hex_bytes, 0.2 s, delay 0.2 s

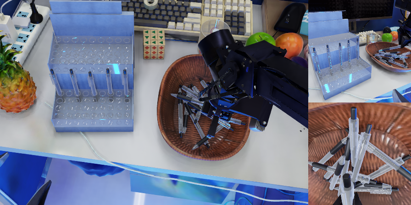R 160 628 407, 3 95 32, -34 31 -89, 9. L -195 539 211, 52 2 85, 85 1 -52, 88. Camera 724, 3 83 55, 100 -4 0

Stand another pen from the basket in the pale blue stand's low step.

7FB7F57F17FE7F47D9FFF800800800800800800000
